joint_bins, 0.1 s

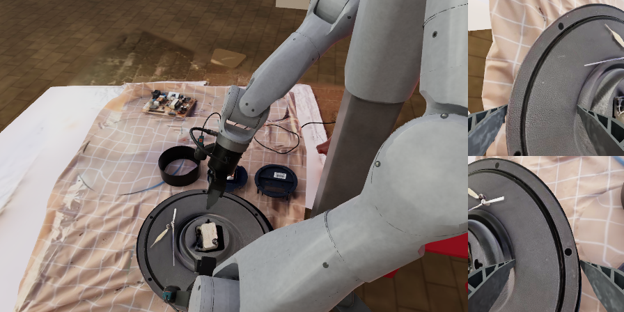R joints -76 -93 34 -50 59 25 -21, 319 133 71, 27 40 -88, 20 -91 -35, 76. L joints 94 -46 -67 -50 -55 26 -30, 280 376 68, 36 -35 -86, 8 -91 41, 77. Camera 148 642 752, 15 -69 -71, -98 -21 0

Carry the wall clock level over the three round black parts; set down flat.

131 123 127 142 127 123 135 230 120 123 132 142 132 123 123 231
